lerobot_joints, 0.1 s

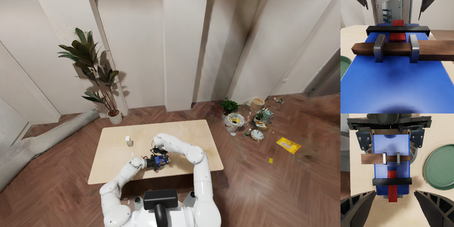R joints 8 -83 -30 -63 33 38 65, 490 -27 130, 2 -8 -100, 98 19 0, 59. L joints 46 -60 -16 -53 -45 -17 -46, 479 5 23, 19 -91 -36, -98 -20 0, 65. Camera -78 -30 1257, 68 -5 -73, -7 -100 0
{"right_j1.pos": 7.6, "right_j2.pos": -82.8, "right_j3.pos": -29.9, "right_j4.pos": -63.5, "right_j5.pos": 32.7, "right_j6.pos": 38.3, "right_j7.pos": 65.0, "right_grip.pos": 74, "left_j1.pos": 46.1, "left_j2.pos": -59.6, "left_j3.pos": -15.8, "left_j4.pos": -53.4, "left_j5.pos": -44.8, "left_j6.pos": -17.3, "left_j7.pos": -46.2, "left_grip.pos": 82}

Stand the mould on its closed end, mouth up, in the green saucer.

{"right_j1.pos": 5.6, "right_j2.pos": -75.8, "right_j3.pos": -26.9, "right_j4.pos": -65.0, "right_j5.pos": 34.9, "right_j6.pos": 31.5, "right_j7.pos": 62.6, "right_grip.pos": 100, "left_j1.pos": 46.2, "left_j2.pos": -59.5, "left_j3.pos": -15.7, "left_j4.pos": -53.2, "left_j5.pos": -44.8, "left_j6.pos": -17.3, "left_j7.pos": -46.2, "left_grip.pos": 29}
